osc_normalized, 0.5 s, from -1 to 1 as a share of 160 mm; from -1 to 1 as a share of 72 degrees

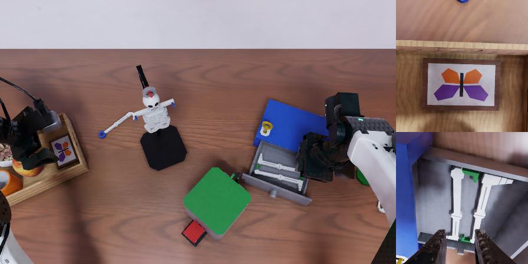R 342 -247 77, 13 20 -97, -98 19 -10, 25. L 408 388 73, 17 -39 -90, -88 -47 4, 96. Camera 74 -4 803, 44 1 -90, 0 -100 -1

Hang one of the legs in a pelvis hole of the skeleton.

[0.017, -0.003, -0.025, -0.006, -0.010, -0.002, 0.50, 0.002, -0.001, -0.001, -0.004, 0.000, 0.002, -1.00]
